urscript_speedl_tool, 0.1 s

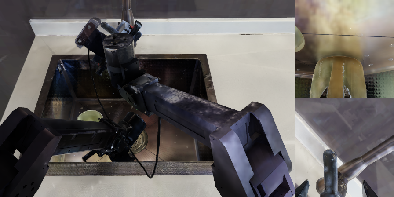R -90 413 521, -23 12 97, 66 -71 25, 59. L -149 698 361, -43 75 49, -76 0 -65, 13. Camera 756, 0 80 60, 100 0 0

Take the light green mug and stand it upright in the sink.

speedl(in_tool([-0.004, -0.002, 0.010, 0.00, 0.00, 0.00]), a=5) # right
rq_move(83) # right
speedl(in_tool([-0.003, -0.006, -0.003, 0.03, -0.02, -0.01]), a=5) # left
rq_move(255) # left
